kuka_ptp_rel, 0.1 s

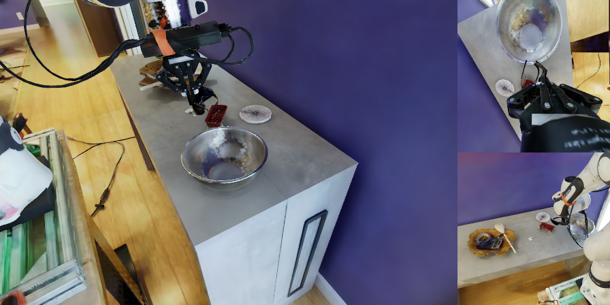R joints -11 -3 10 -159 -5 162 -64, 404 -7 150, 9 -3 -100, -93 35 -9, 5. Camera 199 -530 439, 38 67 -64, 84 -53 -6

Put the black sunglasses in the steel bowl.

PTP_REL {A1 -1.22, A2 0.39, A3 -2.09, A4 0.60, A5 0.23, A6 -0.67, A7 -3.25}
GRIP(0.4)
